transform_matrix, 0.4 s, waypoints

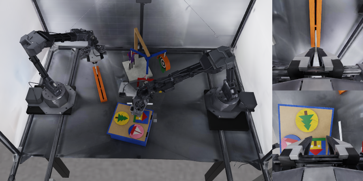R -104 35 134, 6 37 -93, 99 -13 1, 40. L 222 274 102, -1 1 -100, -32 95 2, 3. Camera -742 4 1206, 57 1 -82, 3 -100 0
right matrix: 0.118 0.991 0.060 -0.104 0.921 -0.132 0.368 0.035 0.372 0.012 -0.928 0.134; gripper: 0.040
left matrix: -0.949 -0.315 -0.009 0.222 -0.315 0.949 0.014 0.274 0.004 0.016 -1.000 0.102; gripper: 0.003

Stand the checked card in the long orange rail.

left matrix: -0.956 -0.289 -0.045 0.216 -0.289 0.957 0.002 0.274 0.043 0.015 -0.999 0.085; gripper: 0.000
